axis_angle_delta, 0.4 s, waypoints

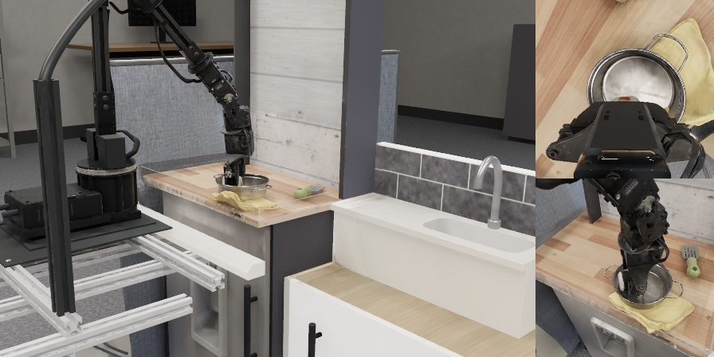R 245 -16 38, 20 13 -97, -75 -62 -24, 40. Camera -426 -921 322, 62 75 -25, 77 -64 1

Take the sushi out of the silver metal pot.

position: 0.0 0.0 -0.5; rotation: 0.13 0.95 0.27 0.2; gripper: 3.9
